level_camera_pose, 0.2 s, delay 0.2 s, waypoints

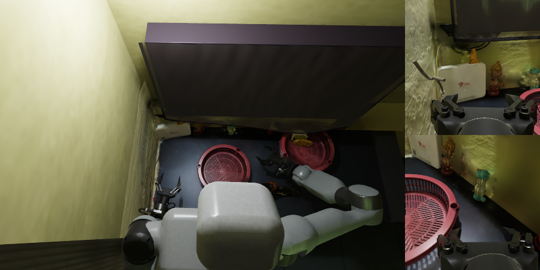R 320 1415 440, -51 63 58, 67 -13 73, 77. L -178 1335 286, 19 26 95, 98 1 -19, 89. Camera 1540, -1 93 36, 100 1 0
R580854360449563558567487573077 L455834322519526595598501481089

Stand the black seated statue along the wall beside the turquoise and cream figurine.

R591852351449567554561483578078
